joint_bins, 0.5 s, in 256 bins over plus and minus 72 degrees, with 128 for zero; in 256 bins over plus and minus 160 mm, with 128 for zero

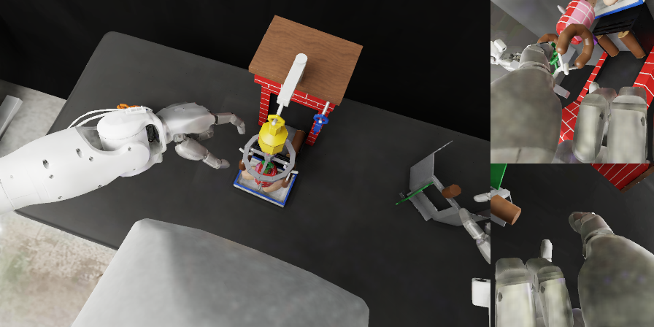R joints 80 -79 -27 83 -20 -22 40, 453 -403 202, 54 78 -31, -77 61 18, 38, tips -49 -74 197, -46 -119 197, -22 -77 96, -3 -81 91, 17 -87 82. L joints 58 -56 16 96 -90 -1 0, 444 98 184, -7 -64 -76, 99 -11 0, 70, tips -51 64 198, -51 145 197, -17 82 97, 2 84 90, 22 86 82. Camera 197 -12 875, 30 9 -95, 28 -96 0

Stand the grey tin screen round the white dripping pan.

88 142 164 133 142 69 128 107 128 128 128 128 128 128 128 128 128 128 128 128 128 128 128 128 128 128 128 128 128 128 194 128 128 128 128 128 128 128 128 128 128 128 128 128 128 128
